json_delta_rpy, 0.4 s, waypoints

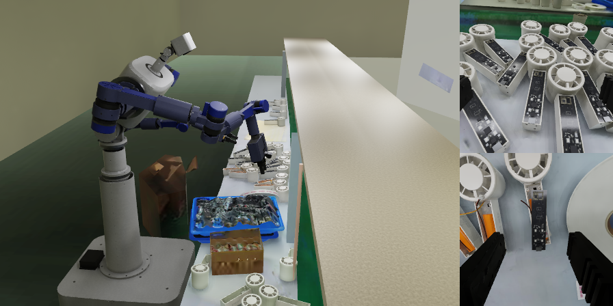R 544 -39 148, 26 -4 -97, -16 -99 0, 40. L 374 419 130, 93 -2 -37, 0 -100 5, 82. Camera 581 -1776 858, -10 93 -34, 99 11 0

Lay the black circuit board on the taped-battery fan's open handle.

{"right": {"position": {"x": 0.0, "y": 0.0, "z": 20.0}, "rotation": {"roll": -0.5, "pitch": -3.1, "yaw": 0.0}}, "left": {"position": {"x": 0.1, "y": -0.6, "z": 0.1}, "rotation": {"roll": 0.0, "pitch": -0.1, "yaw": 0.0}}}
